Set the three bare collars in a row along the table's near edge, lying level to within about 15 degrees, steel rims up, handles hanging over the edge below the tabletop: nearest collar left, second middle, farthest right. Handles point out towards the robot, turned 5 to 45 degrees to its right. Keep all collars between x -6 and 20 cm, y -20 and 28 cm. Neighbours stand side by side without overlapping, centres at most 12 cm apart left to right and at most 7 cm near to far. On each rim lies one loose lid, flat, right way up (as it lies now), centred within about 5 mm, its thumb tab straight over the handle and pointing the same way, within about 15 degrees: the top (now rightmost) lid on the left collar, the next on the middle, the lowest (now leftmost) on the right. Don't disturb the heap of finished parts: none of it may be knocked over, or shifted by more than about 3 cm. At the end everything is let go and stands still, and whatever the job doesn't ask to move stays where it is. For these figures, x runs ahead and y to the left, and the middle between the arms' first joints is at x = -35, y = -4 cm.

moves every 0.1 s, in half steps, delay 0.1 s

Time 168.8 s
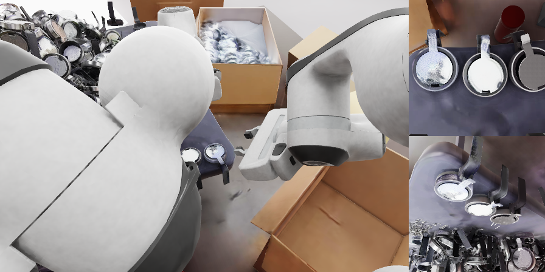C550 R520627349428558539453501412045e552509254 L486637380504599487405500468062e474540276

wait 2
L501504502
L501504502
L501504502
L501504504
L499504504
L499502504
L499502504
L499502504
L499502504
L499502504
L499502504
hold
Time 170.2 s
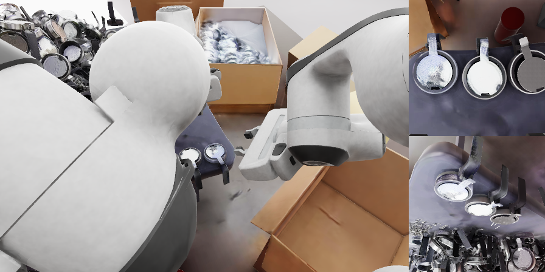C550 R520627349428558539453501412045e552509254 L486636379505599487405501469062e473539275

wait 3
L501502496502518501495
L498504486502534501495
L496506478502546499493
L494506471502552499493
L493504465503554497493
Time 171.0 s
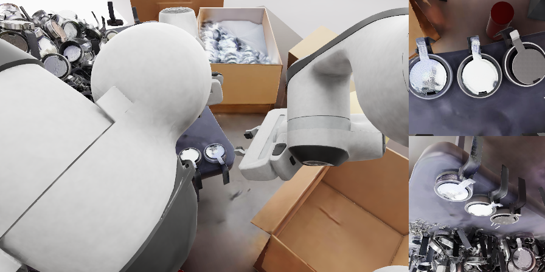C550 R520627349428558539453501412045e552509254 L485637379502599487401500484050e473539275

L493502458503556497493
L494500454501556496493
L493496450500556494493
L493494450500554494496
L493494450500554494494
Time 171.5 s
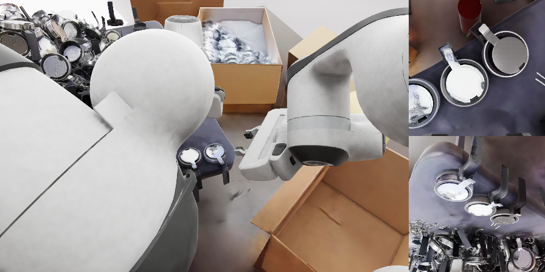C550 R520627349428558539453501412045e552509254 L484639376496599490402499521033e473538273

L492494448498554494500
L492496448498556494500e459448478
L492496448498556492500e455448479
L492496448500556492500
L492496448500556492500
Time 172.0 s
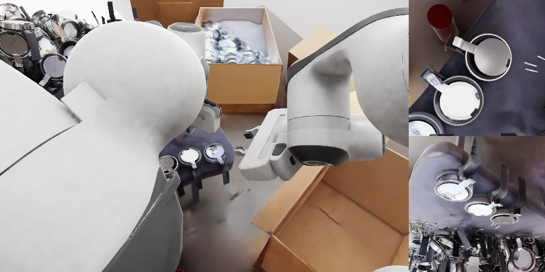C550 R520627349428558539453501412045e552509254 L484640371493599493416498554028e470533270

L490498449498554492500
L492500446498554492500
L490500449498556492500
L491502451498556492500
L491502451498556492500
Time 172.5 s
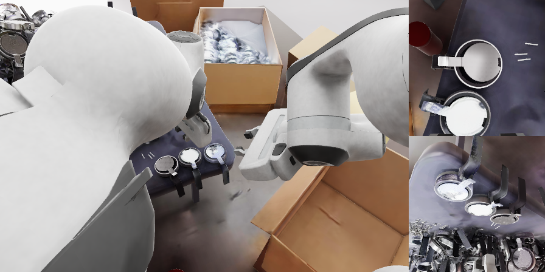C550 R520627349428558539453501412045e552509254 L483641366492600496441499581028e466529268

L491502451498554492500
L491502451498554492500
L491504451496556493500
L491504451496556493500
L490506453496556493500
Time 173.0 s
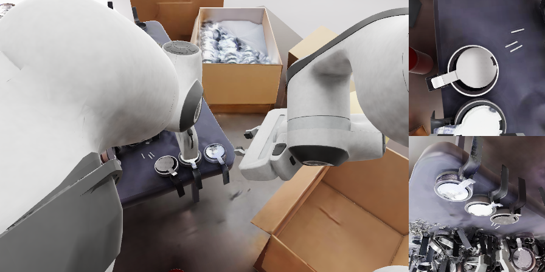C550 R520627349428558539453501412045e552509254 L482643361493600499474499596028e463525267

L488506456496556493500
L489508457496554493500
L487508458495554491500
L487508460495554491500e446468508
L487506458495556491500
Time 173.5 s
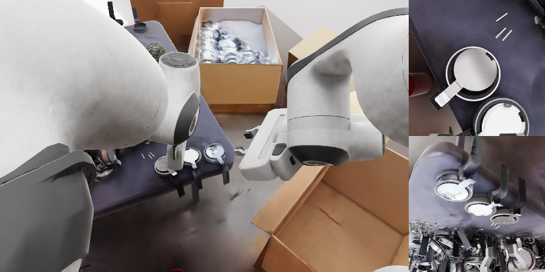C550 R520627349428558539453501412045e552509254 L481645357493600500510500600028e459523267

L487504458495556491500
L487502458495554491500
L487504458496554493500
L487506458496554493500
L486502464497538495500
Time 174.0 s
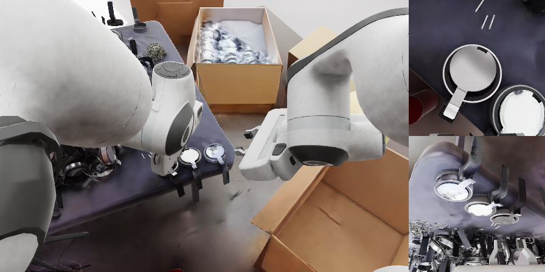C550 R520627349428558539453501412045e552509254 L480648353496600501545501589028e455521269

L487502466497536495500
L487500468497536495500
L487500468497534495500
L487502466497536495500
L487502466497540495500
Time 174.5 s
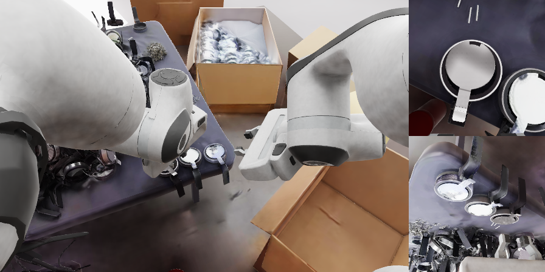C550 R520627349428558539453501412045e552509254 L479650350497600501565501576028e453520269

L487500466497536495500
L486498471497524495500
L487494476497512495500
L488492478497506497500
L490492480
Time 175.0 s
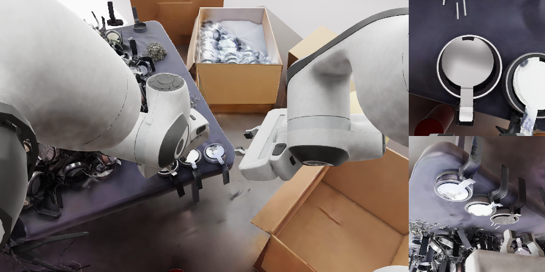C550 R520627349428558539453501412045e552509254 L479651348498600500577501564028e451519270

L490492480
L490494480
L491494482
L494494487
L496496493
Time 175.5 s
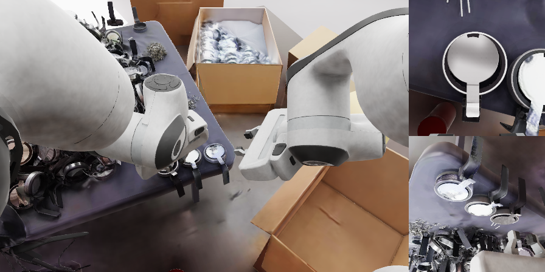C550 R520627349428558539453501412045e552509254 L478650346499600499578501563028e450518270

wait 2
L501502504
L501504504
L501504504
L501504504
L501504504
L501504504
L501504504
L501504504
L501504504
L501504504
L501504504
L501504504
L501504504
L501502504
L501502504
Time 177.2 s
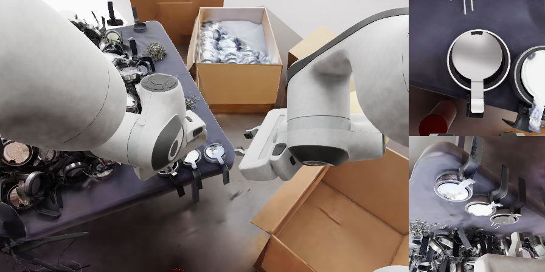C550 R520627349428558539453501412045e552509254 L477650346500600499578501563028e448517269

hold
hold
hold
hold
hold
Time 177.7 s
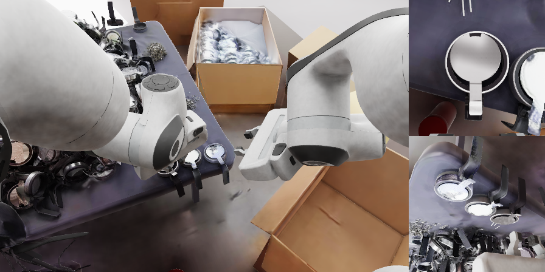C550 R520627349428558539453501412045e552509254 L477650346499600499578501563028e449518270

L499518498
L498534499
L498534501
L498540501
L501538502
L503536503
L503528503
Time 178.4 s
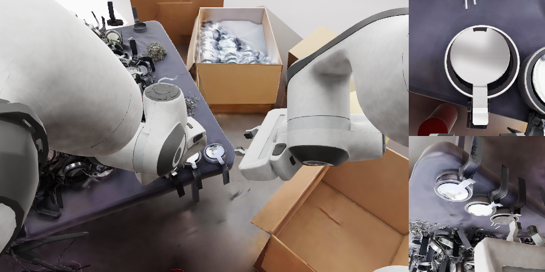C550 R520627349428558539453501412045e552509254 L477656345498600499578502563028e452521272

L503524503
L503520503
L503516503
L503512503
L503512503
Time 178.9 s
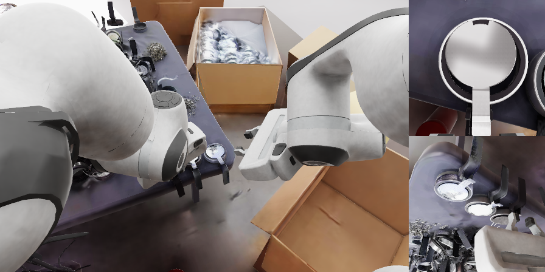C550 R520627349428558539453501412045e552509254 L477661345498600499578503563028e455523274

L503510503
L503512503
L503508503
L503506503
L503502503
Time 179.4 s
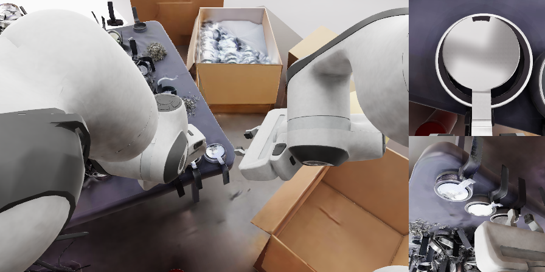C550 R520627349428558539453501412045e552509254 L476663346498600499578503563028e456524275

L503500503
L503498503503500495495
L503498503503500495495
L502500501501500496494
L502500499499500498494
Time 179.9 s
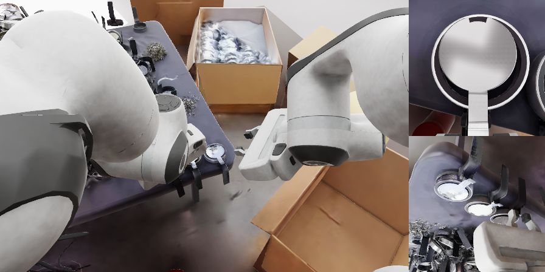C550 R520627349428558539453501412045e552509254 L477663346499600500578501563021e457525275

L500500500499500498494
L500500500500500500495
L500500500500500500495
L500500500500500500495
L500500500500500500507
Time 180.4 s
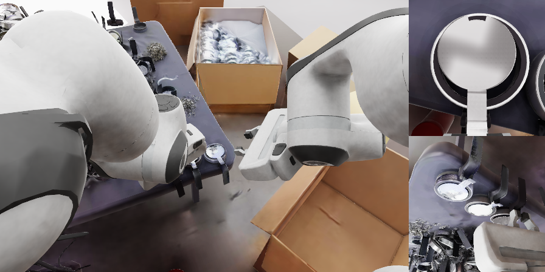C550 R520627349428558539453501412045e552509254 L477663346500600500578500563012e456525276

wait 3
L500496500
L500494500
L501492496500502500500
L502490493500506500500
L504490491500510500500
L505490488500512500500
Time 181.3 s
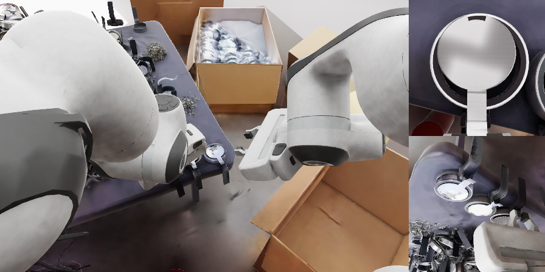C550 R520627349428558539453501412045e552509254 L477663346500600500578500562012e456525276

L505494488500508500500
L505496488
L503496489
L501496489
L501496489
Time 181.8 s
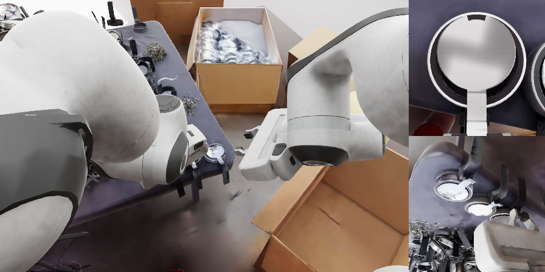C550 R520627349428558539453501412045e552509254 L478663346500600500581500559012e457525275

L501496489
L501496489
L499496490
L499496490
L499496490
L500490492
L499484496
L501482496
L503478495
L499480498
L498480501
L494484502
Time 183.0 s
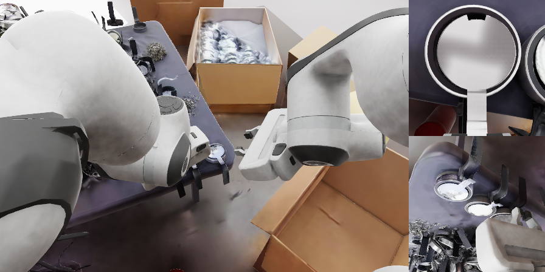C550 R520627349428558539453501412045e552509254 L479662344500600500582500557012e456524274

L492484502
L493486504
L493486504
L495486503
L498490501
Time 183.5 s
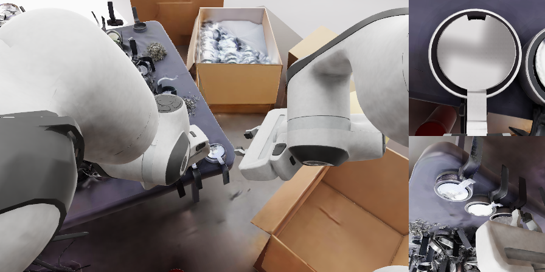C550 R520627349428558539453501412045e552509254 L478661345500600500582500558012e456524274

L499494498
hold
hold
hold
hold
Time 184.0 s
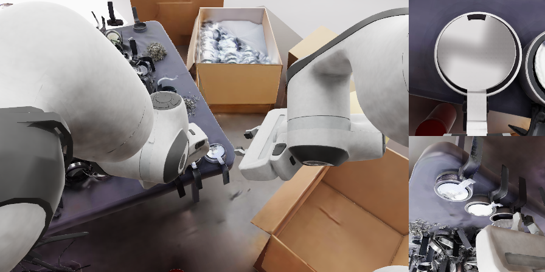C550 R520627349428558539453501412045e552509254 L478660344500600499581500559012e455523273

L501502504
L501502504
L501502504
L501502504
L501502504
L501502504
L501502504
L501502504
L501502504
L501502504
L501502504
L501502504
L501506502
L501510502
L499512502
L501516502
L501518502
L501522502
L501520502
L501518504
L501516504
L502514506
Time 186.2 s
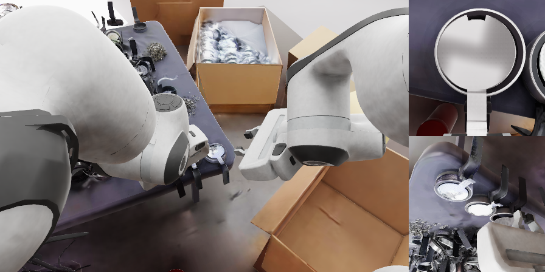C550 R520627349428558539453501412045e552509254 L478661344499600499581501559012e455523274

L502512506
L501512504
L503508503
L502504501
hold
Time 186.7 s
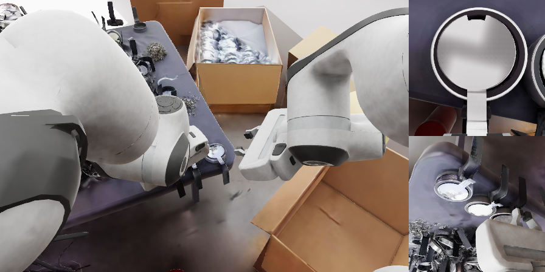C550 R520627349428558539453501412045e552509254 L478663345499600500580501559012e456524275

hold
hold
hold
L499498498500502500520
L499498498500500500520
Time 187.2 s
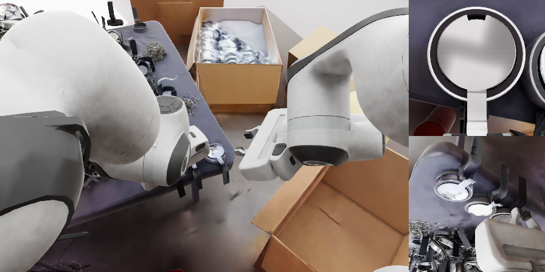C550 R520627349428558539453501412045e552509254 L478663345500600500581500559016e456524275

L499498498500500500512
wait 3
L499472498
L500446500
L511416503
L523392500
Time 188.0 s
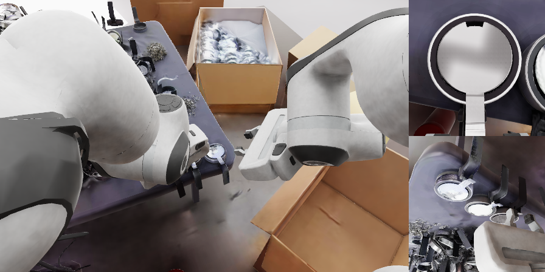C550 R520627349428558539453501412045e552509254 L478661346499600501581500558033e456523274

L540376502
L546370502
L549370504
L547374506
L530410502
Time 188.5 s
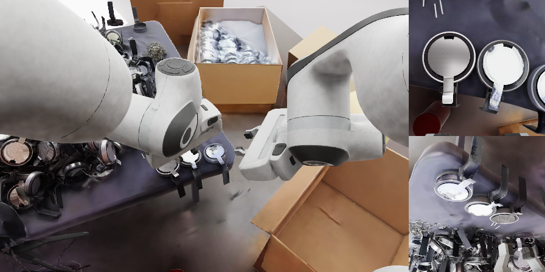C550 R520627349428558539453501412045e552509254 L487640349501600501582499557033e448516267

L510446497
L494478493497496505500
L485492490498496507500
L485494490498496507500
L485494492500496506500
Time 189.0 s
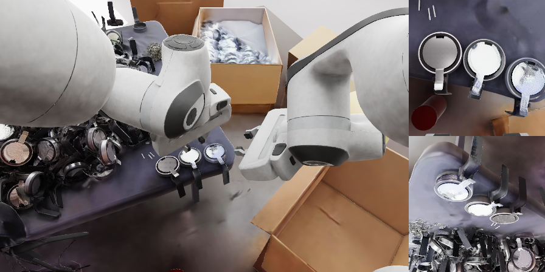C550 R520627349428558539453501412045e552509254 L491632350502600500582498558033e443514265

L490494492
L494492491
L495494491
L498494492
L498496494
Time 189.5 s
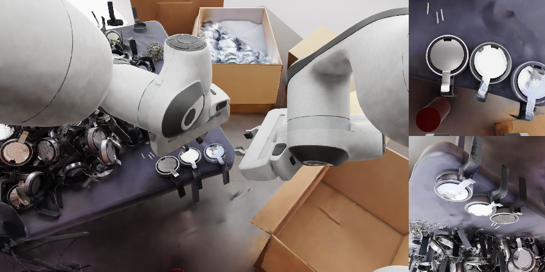C550 R520627349428558539453501412045e552509254 L490632350499600500581501559033e443514265

hold
hold
hold
hold
hold
